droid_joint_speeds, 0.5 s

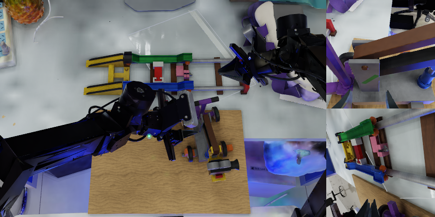R joints 1 107 73 -36 -49 26, 397 -169 95, 21 73 -65, -19 -62 -76, 0. L joints -46 105 55 14 31 24, 266 -89 74, 10 -86 -49, -99 -11 -1, 31. Camera -5 -2 855, 37 -2 -93, -4 -100 1

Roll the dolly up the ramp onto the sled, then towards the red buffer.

[0.00, 0.00, 0.00, 0.00, 0.00, 0.00, 1.00, -0.04, 0.11, 0.07, 0.05, -0.03, -0.03, 0.63]
